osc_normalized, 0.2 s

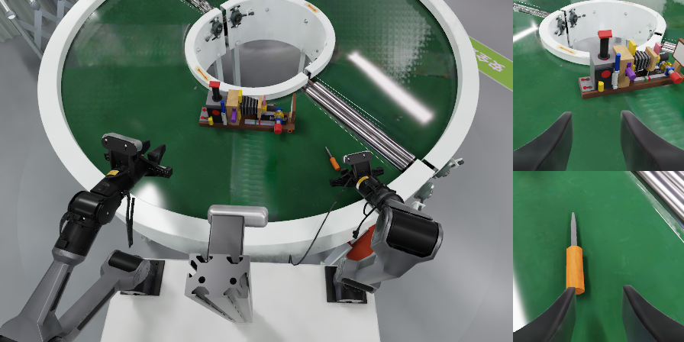R 342 -321 50, 75 14 -65, 26 -96 10, 35. L 253 225 279, 89 -25 -39, -27 -96 1, 37. Camera -145 -39 921, 47 1 -88, 4 -100 1

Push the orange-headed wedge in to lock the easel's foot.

[-0.026, 0.029, -0.014, 0.040, -0.005, 0.033, 0.27, 0.000, 0.000, 0.000, 0.000, 0.000, 0.000, 0.24]
